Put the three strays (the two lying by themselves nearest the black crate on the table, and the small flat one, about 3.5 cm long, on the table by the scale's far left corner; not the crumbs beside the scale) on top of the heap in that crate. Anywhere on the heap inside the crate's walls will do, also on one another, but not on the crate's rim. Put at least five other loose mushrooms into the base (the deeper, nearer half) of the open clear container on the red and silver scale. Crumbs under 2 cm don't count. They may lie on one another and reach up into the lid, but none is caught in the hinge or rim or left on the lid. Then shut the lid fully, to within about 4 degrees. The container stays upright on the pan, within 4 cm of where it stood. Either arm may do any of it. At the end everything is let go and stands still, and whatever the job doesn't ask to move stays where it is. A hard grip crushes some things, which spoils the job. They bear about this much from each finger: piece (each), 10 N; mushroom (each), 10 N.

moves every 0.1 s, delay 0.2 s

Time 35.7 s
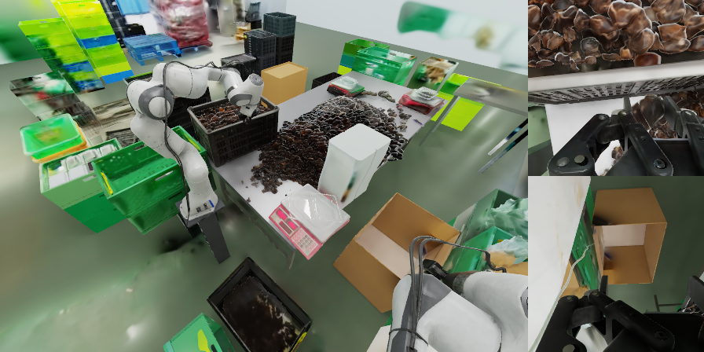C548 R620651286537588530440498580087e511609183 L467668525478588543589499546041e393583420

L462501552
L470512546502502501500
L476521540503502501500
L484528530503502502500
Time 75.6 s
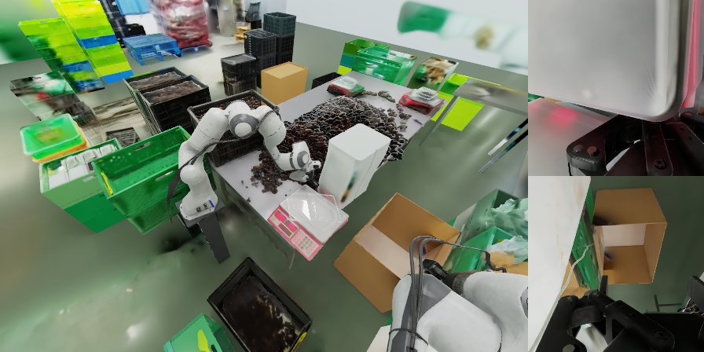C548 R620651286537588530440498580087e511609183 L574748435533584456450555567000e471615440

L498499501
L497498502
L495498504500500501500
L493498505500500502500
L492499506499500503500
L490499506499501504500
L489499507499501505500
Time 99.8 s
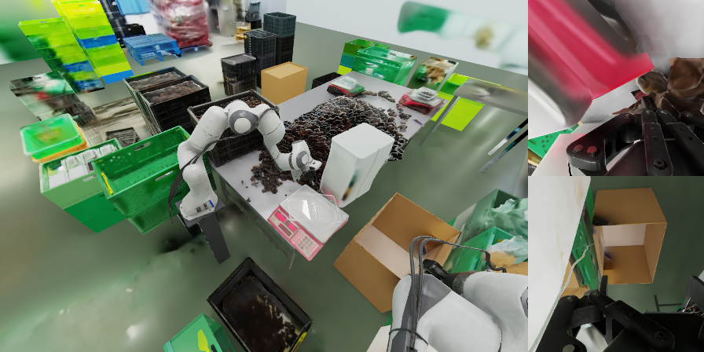C548 R620651286537588530440498580087e511609183 L578746441539585465500538593000e470615445

L491504495
L491504495
L491504495
L491503495
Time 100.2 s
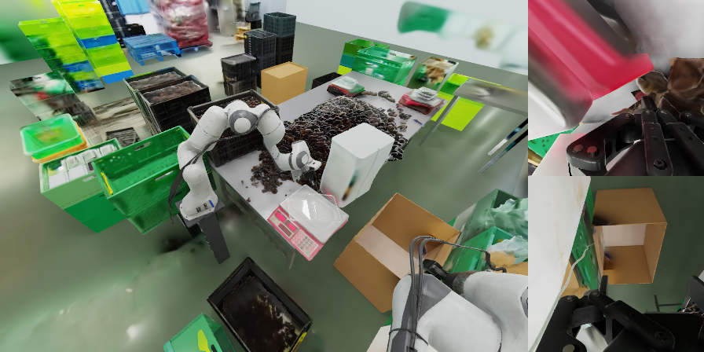C548 R620651286537588530440498580087e511609183 L578746441539585466500537593000e470615445

L491503495
L491503495
L496501498
L500499500
L501498501
L501499501506498501500
L501499501512497501500
L501500502517496502500
L500500501520495503500
L500500500515496503500
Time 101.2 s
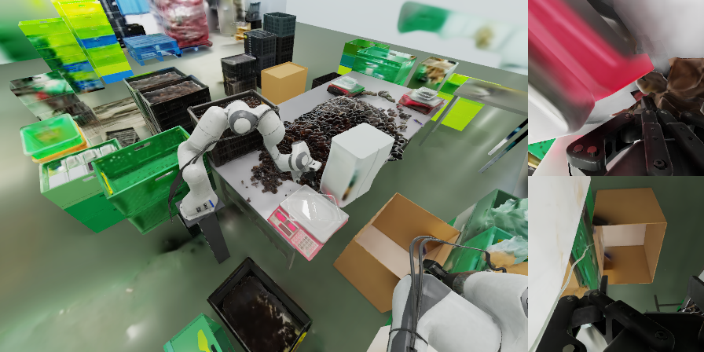C548 R620651286537588530440498580087e511609183 L579747442539587470499533594000e471615443

L499500500510497502500
L497499501505498501500
L496499504503498501500
L495500504502498501500
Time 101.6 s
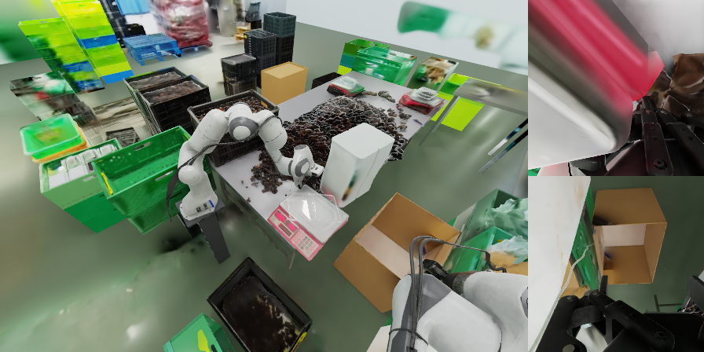C548 R620651286537588530440498580087e511609183 L580747441539591483497520598000e472615435

L495500504502498501500
L495500503502498501500
L495500503502498501500
L494500501501498502500
L493500500500499502500
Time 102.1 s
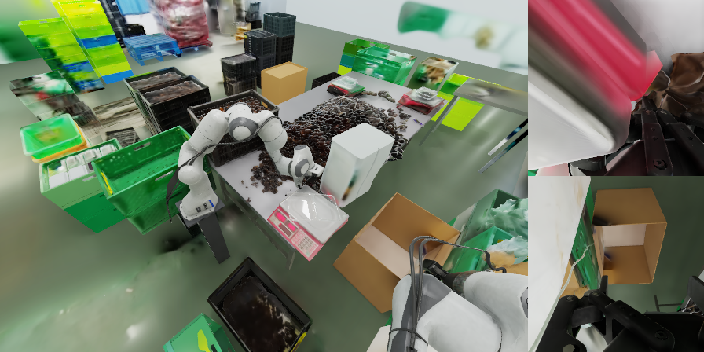C548 R620651286537588530440498580087e511609183 L580747441539591484497519598000e472615434

L492500499499499503500
L491500499498500503500
L490500498498500503500
L488500497497500504500
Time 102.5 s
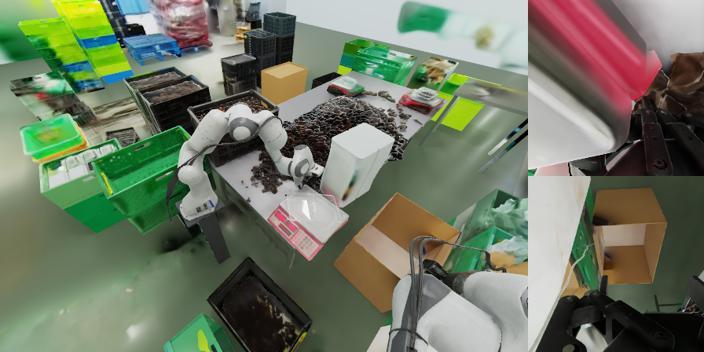C548 R620651286537588530440498580087e511609183 L580747442539591484496519598000e472615434

L487500496497501504500
L486500495496501505500
L485500494496501505500
L484500493496501505500
L485500493496501505500
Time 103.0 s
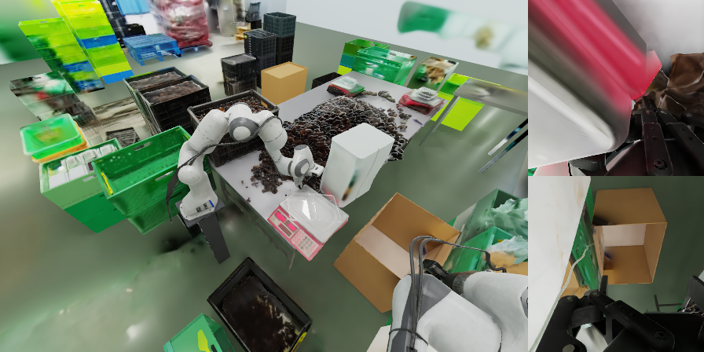C548 R620651286537588530440498580087e511609183 L579747442539591484495519598000e472615434

L485500493496501505500
L485500493496501504500
L486500493497501504500
L486500493497501504500
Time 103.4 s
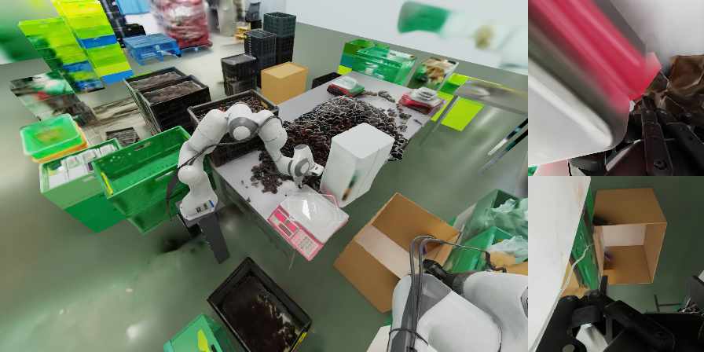C548 R620651286537588530440498580087e511609183 L579747442538591483495520598000e472614434

L486500493497501504500
L486500493497501504500
L486500493497501504500
L492499496499501502500
L497498498501500501500
L500497500502500500500
L500497500
L500497500
L499498499
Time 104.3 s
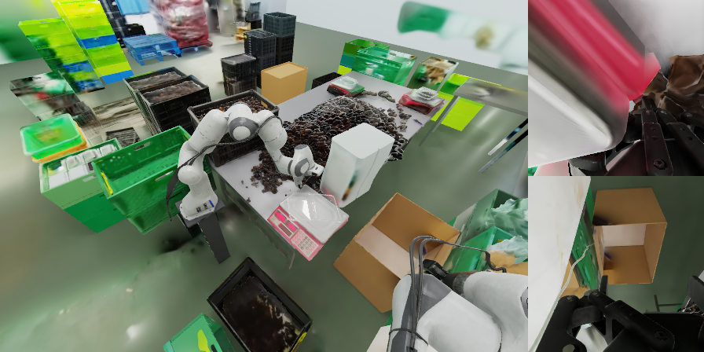C548 R620651286537588530440498580087e511609183 L579747442538591484496520598000e472614434

L498498499
L497499499
L495499498499500501500
L494499497
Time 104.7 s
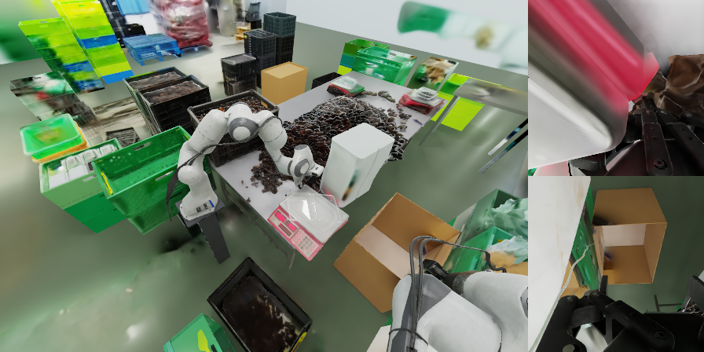C548 R620651286537588530440498580087e511609183 L579747442538591485495519598000e472614434

L493499497
L492499496498500502500
L492499496497500503500
L490499495497501503500
L489499494497501503500
L488499494496501503500
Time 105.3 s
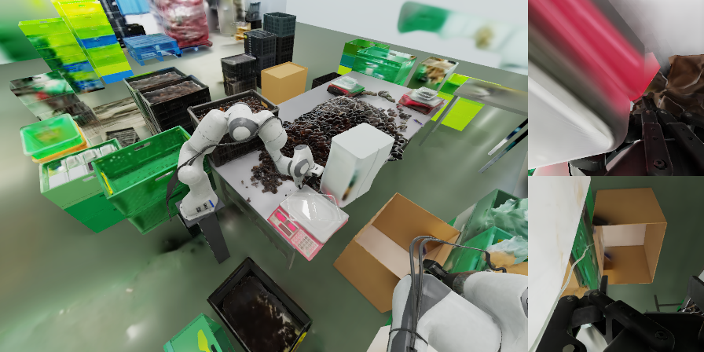C548 R620651286537588530440498580087e511609183 L579747442538591485495519598000e472614434

L487499493496501504500
L486499492495502504500
L485499492495502504500
L486499492495502504500
L486499492495502504500
L487499492496502504500
L487499492496502503500
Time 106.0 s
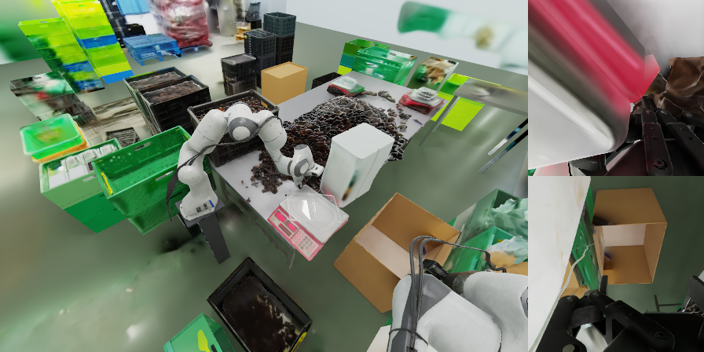C548 R620651286537588530440498580087e511609183 L578747442537591484495519598000e472614434

L488499492496502503500
L489499493496501503500
L491499494497501502500
L492499494497501502500
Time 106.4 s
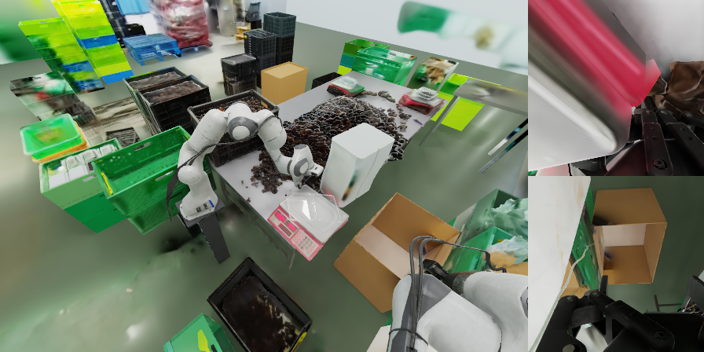C548 R620651286537588530440498580087e511609183 L577747441536592483495520598000e472613434

L494499495498501502500
L496499496
L498499497
L499499497
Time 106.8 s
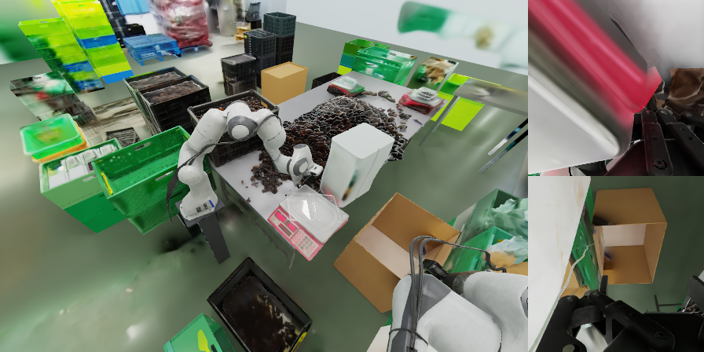C548 R620651286537588530440498580087e511609183 L576747441535592481495522598000e471613434

L499499497
L501499499494498501500
L503498500489495502500
L503498501484490503500
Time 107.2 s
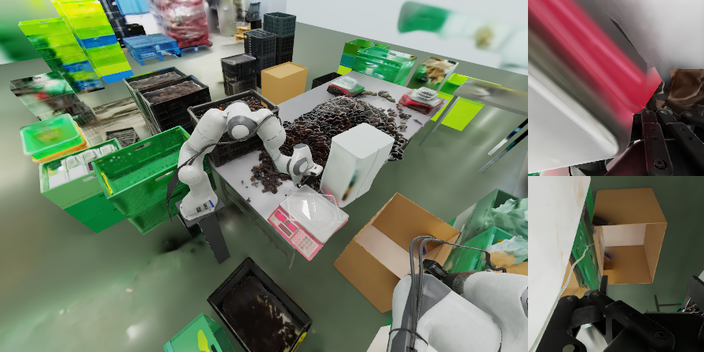C548 R620651286537588530440498580087e511609183 L576747441535592481495522597000e471613434

L506498502482487503500
L508498502485486503500
L509499503489487502500
L509500502492488502500
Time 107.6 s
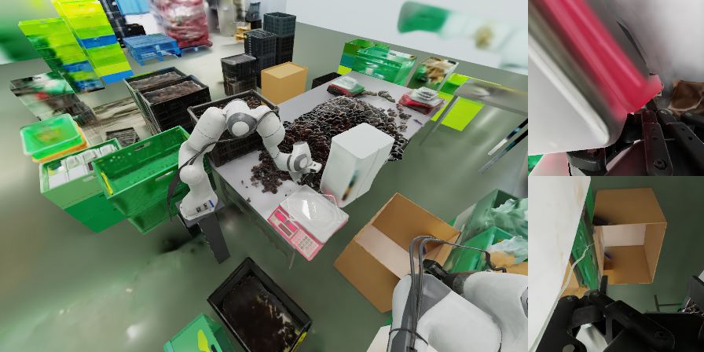C548 R620651286537588530440498580087e511609183 L573747440532590471486535593000e470612438

L508501501493489502500
L507501501494490501500
L506501500495492501500
L505502499495492501500
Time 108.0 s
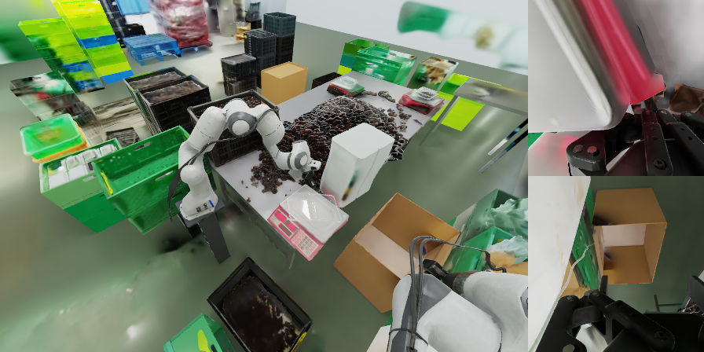C548 R620651286537588530440498580087e511609183 L573747440532589467475541587000e469612440

L505502499496493502500
L504502498496493502500
L503502497496493502500
L503502498497495501500
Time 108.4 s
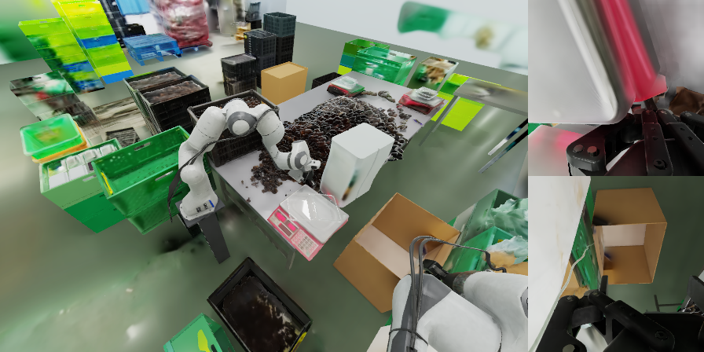C548 R620651286537588530440498580087e511609183 L573747440532588466468544584000e469612440

L503502498498496501500
L505501500
L505501500
L505501500
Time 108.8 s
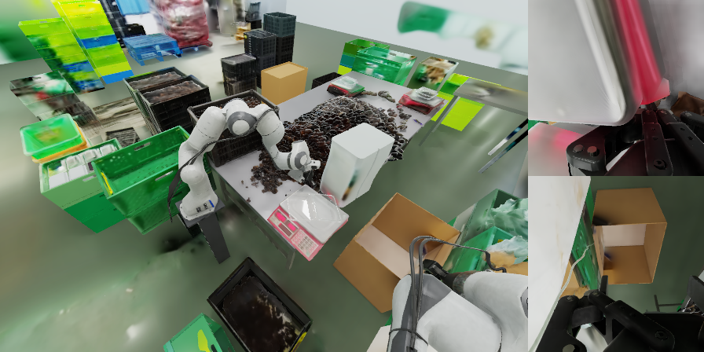C548 R620651286537588530440498580087e511609183 L572747439532588465464545582000e469612440

L505501501
L505501501
L505501501
L505501501
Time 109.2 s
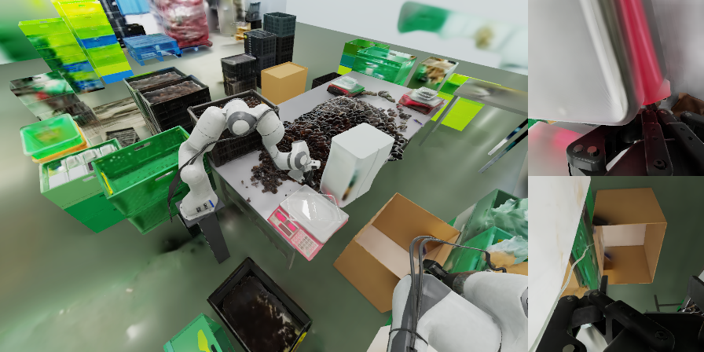C548 R620651286537588530440498580087e511609183 L572747439532588465463546581000e469612440

L505501501
L505500502
L505500502
L505500502
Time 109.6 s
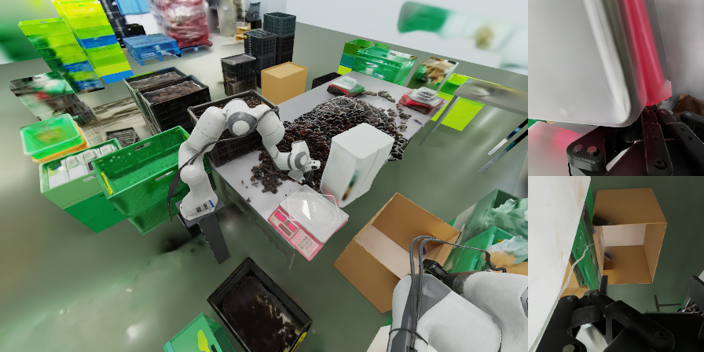C548 R620651286537588530440498580087e511609183 L572747439532588465462545581000e470612439

L504500502
L504500502
L503499502
L502499502
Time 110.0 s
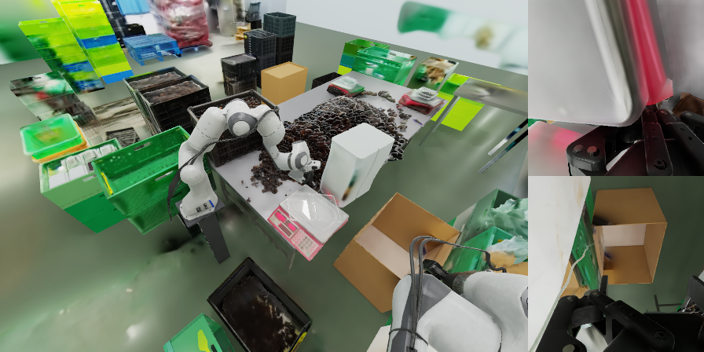C548 R620651286537588530440498580087e511609183 L573747439532588465462545581000e470613439

hold
hold
hold
hold
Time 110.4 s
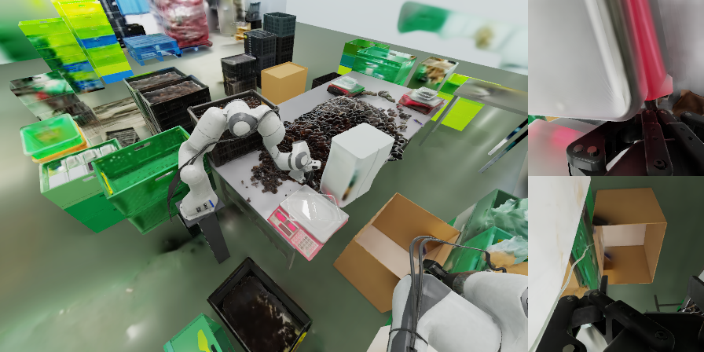C548 R620651286537588530440498580087e511609183 L573747439533588466462546581000e470613440

L498497499498500499500
L497495499495499499500
L498495496491497500500
L500496493487496501500
L500497490486497504500
L501498488486497506500
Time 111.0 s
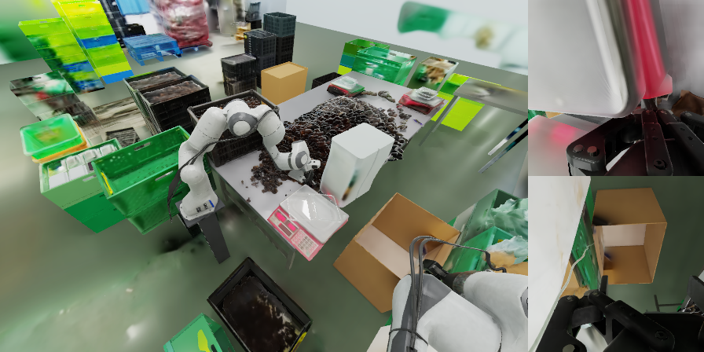C548 R620651286537588530440498580087e511609183 L573747439533587463460549578000e470613440

L501499490489498505500
L501501491493499503500
L500501494496499502500
L499501495497499501500
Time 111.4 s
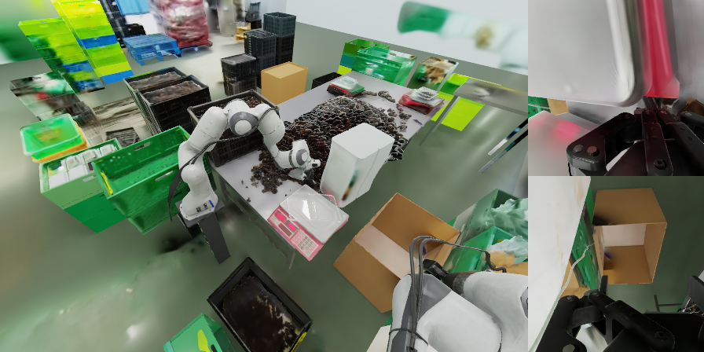C548 R620651286537588530440498580087e511609183 L573747438531584455456555571000e470614443

L497500496498500502500
L495500498
L494500500
L492500501499500502500
L491500502
L490500503500500503500
L489500504
L488500504500500503500
L487500506500500503500
L486500506501500503500
L484500507501500503500
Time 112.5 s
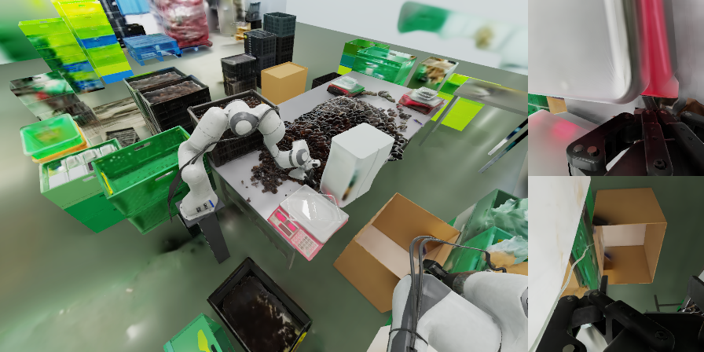C548 R620651286537588530440498580087e511609183 L573747438531583454455555570000e471615443

L483500508501501503500
L481500509501501503500
L480500510501501503500
L480500510501501503500
L480500510501501503500
L480500510501501503500
L480500510501501503500
L480500510501501503500
L480500510501501503500
L480500509501501503500
L480500509501501503500
L481500509501501503500
L483501509501500503500
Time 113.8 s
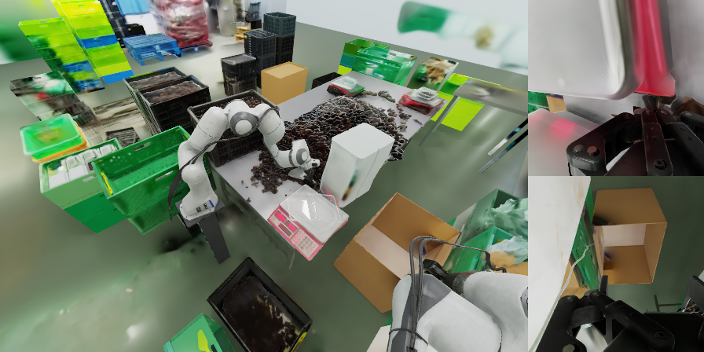C548 R620651286537588530440498580087e511609183 L573747438531583454455555570000e470615444

L485502508501500503500
L487503508
L488503508
L488503508
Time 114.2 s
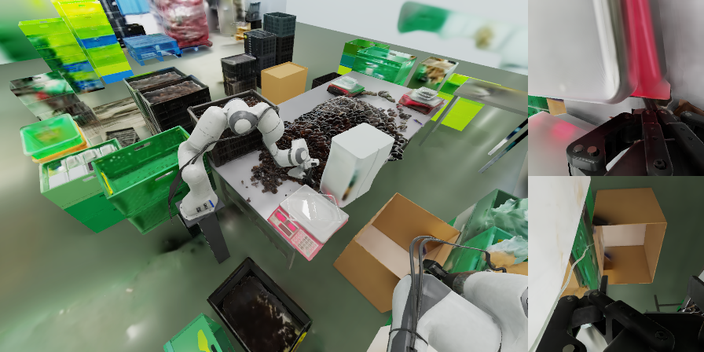C548 R620651286537588530440498580087e511609183 L571747439530583453455555570000e470614444

L488503508
L495501504500498502500
L501499499499497502500
L503497495497495504500
L506496491494494506500
L503496489495496505500
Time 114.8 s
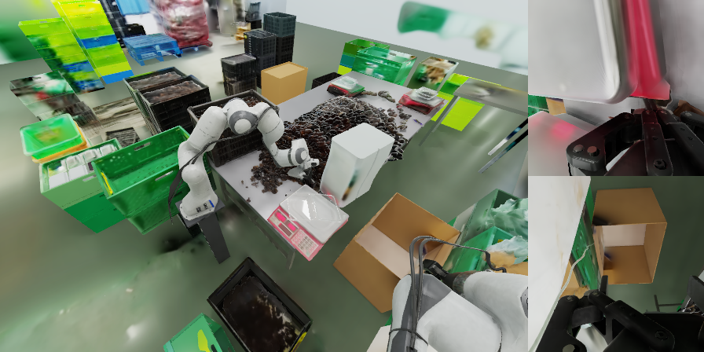C548 R620651286537588530440498580087e511609183 L571747439530583453454555570000e469614444

L501496488496498504500
L497497483497499502500
L494498479
L493498479
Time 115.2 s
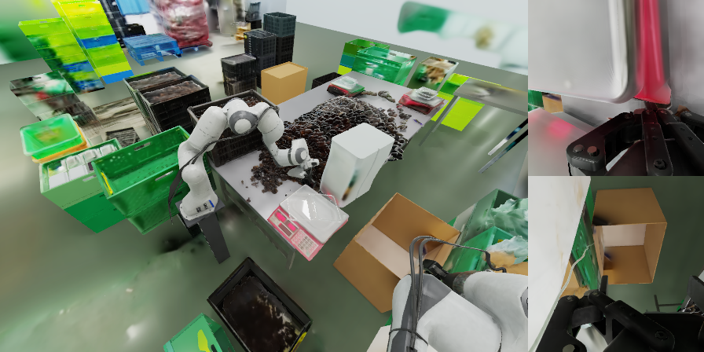C548 R620651286537588530440498580087e511609183 L570747438528583452449555566000e469614444

L491498476
L490499477
L488499475
L486499473
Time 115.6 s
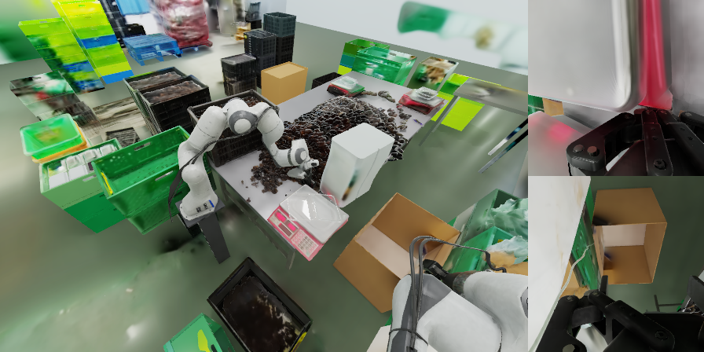C548 R620651286537588530440498580087e511609183 L569747437528583452449555566000e469613444

L484500471
L482500469
L480501467498502501500
L479501466497503501500
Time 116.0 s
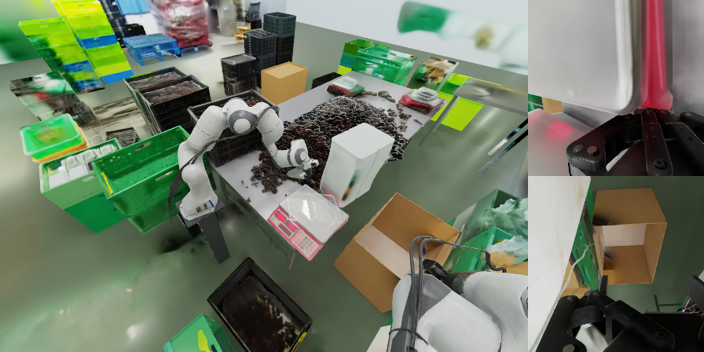C548 R620651286537588530440498580087e511609183 L569747437529583453447555565000e469613444

L479501466497503501500
L479501466497504502500
L479501466497504502500
L479501466496504502500
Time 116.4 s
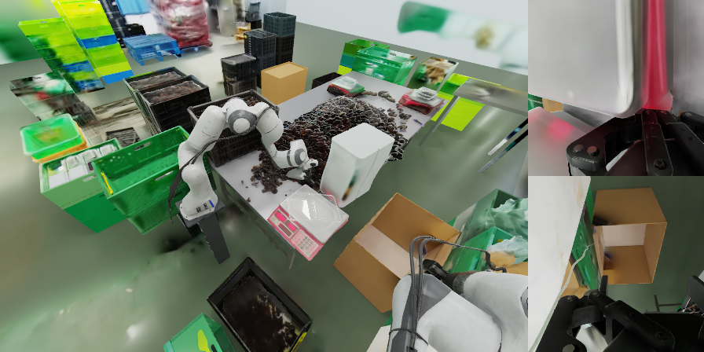C548 R620651286537588530440498580087e511609183 L570747437531583454447555565000e469613443

L479501466496504502500
L479501466496504502500
L479501466496504503500
L479501466496504503500
L478500464496504503500
L477500462496504503500
L476499461496504503500
L475499460496504503500
L475499459496504503500
L475499459496504503500
L475499459496504503500
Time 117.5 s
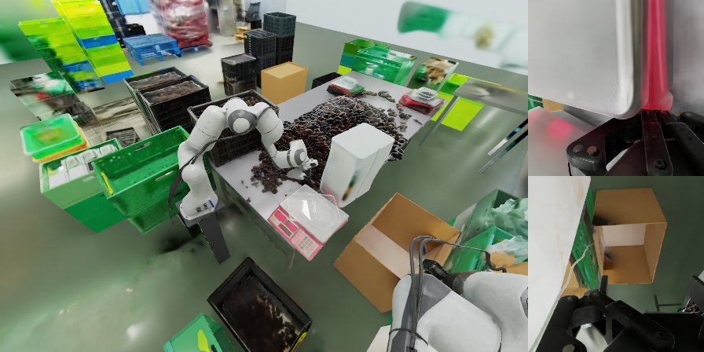C548 R620651286537588530440498580087e511609183 L570747437532583455447555565000e469612443

L475499459495505503500
L475499459495505503500
L475499459495505503500
L475499459495505503500
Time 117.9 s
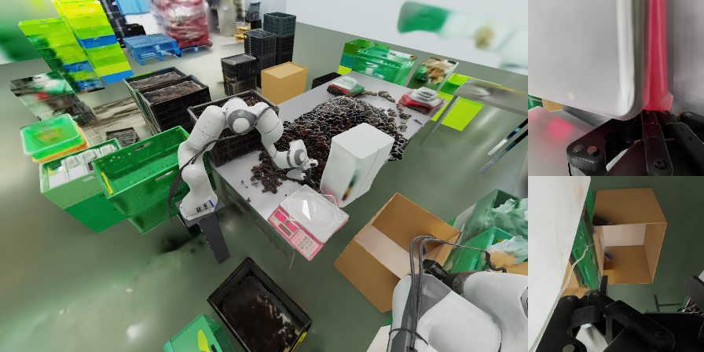C548 R620651286537588530440498580087e511609183 L570747437532584455447555565000e469612443

L475499459495505503500
L474499458495505503500
L472499456495505503500
L472499456495505503500
L473499456495505503500
L473499457495505503500
L474499457495505503500
L474500457495505503500
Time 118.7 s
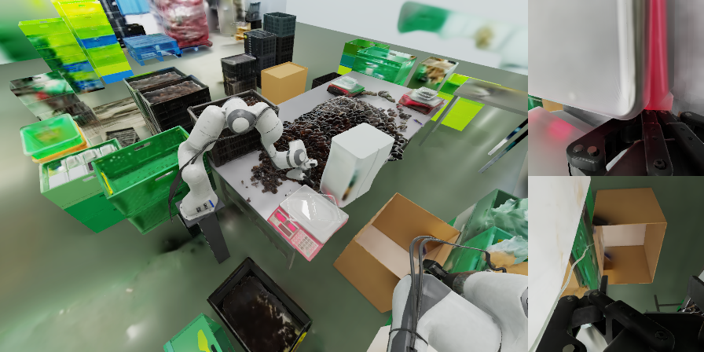C548 R620651286537588530440498580087e511609183 L569747437532584456447555565000e468612443

L474500457495505503500
L475500457495505503500
L475500457495505503500
L474500456495505503500
L473500456495505503500
L473500456495506503500
L473500456495506504500
L473500456494506504500
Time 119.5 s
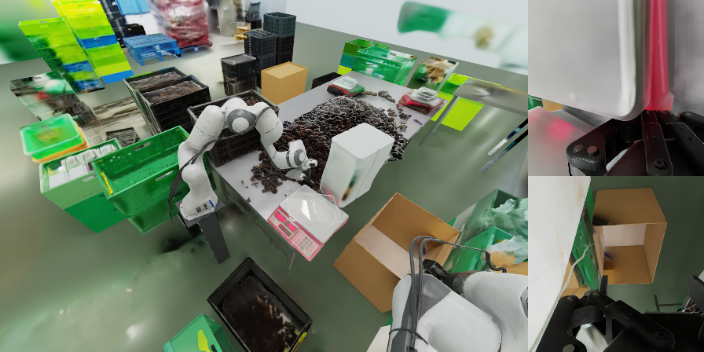C548 R620651286537588530440498580087e511609183 L569746437533584456447555565000e468612443

L474500456494505504500
L474500456494505504500
L474500456494506504500
L474500456494505504500
L474500456494506504500
L482499466494505504500
L490499476494505504500
L497499483494506504500
L503499490494505504500
L504500490495504503500
L508501490497504502500
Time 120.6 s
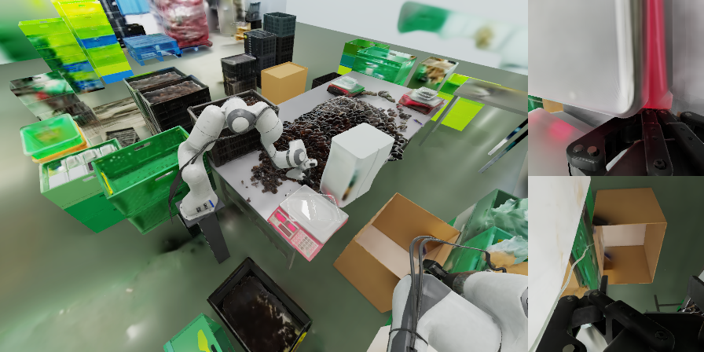C548 R620651286537588530440498580087e511609183 L569746437532584455448555565000e468612443

L512501490499505501500
L513502488500504500500
L513503488
L512504488
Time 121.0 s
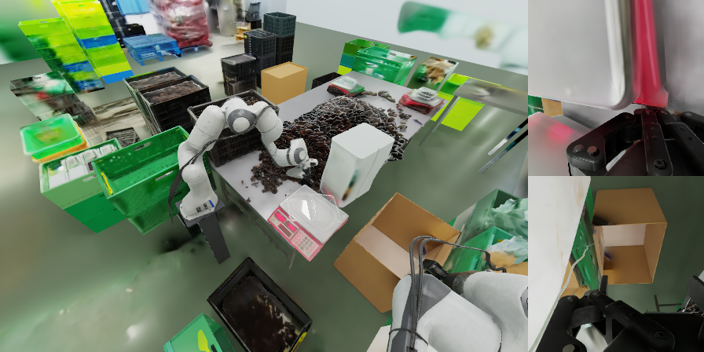C548 R620651286537588530440498580087e511609183 L568746438528584453449554567000e468612444

L512504489
L510504491
L508504492500501501500
L507504494
L505504495
L504504496
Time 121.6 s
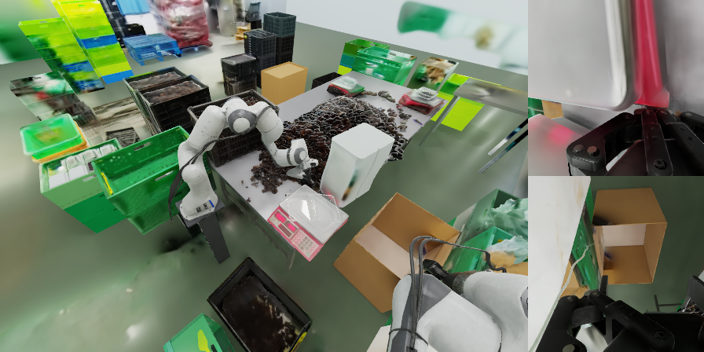C548 R620651286537588530440498580087e511609183 L568746437527584453450554568000e468612444

L503504498501501502500
L502504499
L501504500
L500504500
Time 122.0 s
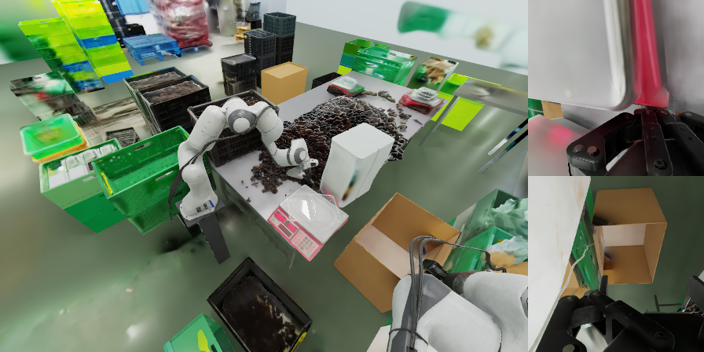C548 R620651286537588530440498580087e511609183 L568746437527584453451554568000e468612444

L499504501
L498504502502500502500
L497504503503500502500
L496504504503500502500
L495504505504499503500
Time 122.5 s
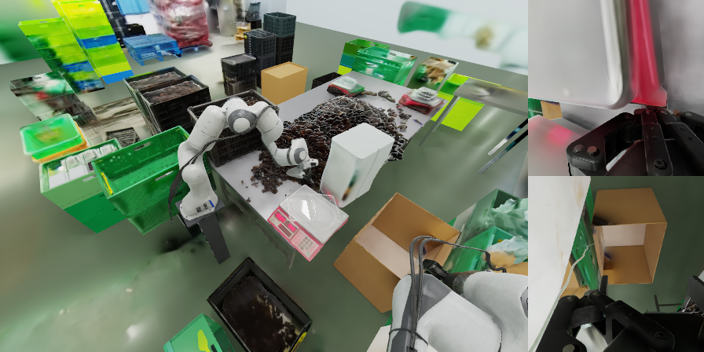C548 R620651286537588530440498580087e511609183 L568746438526584453451554568000e468612444

L494504506504499503500
L493504507505499503500
L493505506504499502500
L494505503504500502500
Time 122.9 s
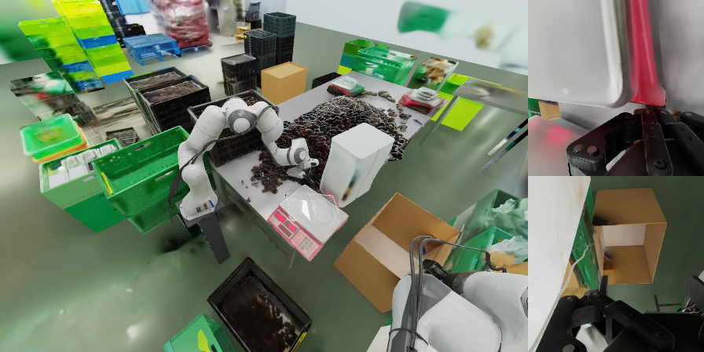C548 R620651286537588530440498580087e511609183 L568746439526585454450552569000e468612443

L495505503503499501500
L495505502503499501500
L495505502503499501500
L495505502503499501500
L496505502503499501500
L496505502503499501500
L496505502503499501500
L496505502503499501500
L499501501
L502498499501499500500
L505498495498498500500
L508498491494496500500
L511498488492497501500
L513499485491498501500
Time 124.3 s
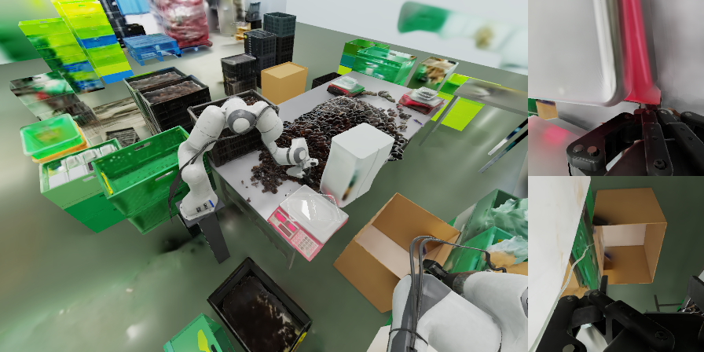C548 R620651286537588530440498580087e511609183 L567746439525586455450551569000e468612443

L514499485493499501500
L515501484494499500500
L515503484495499500500
L514503484496499499500
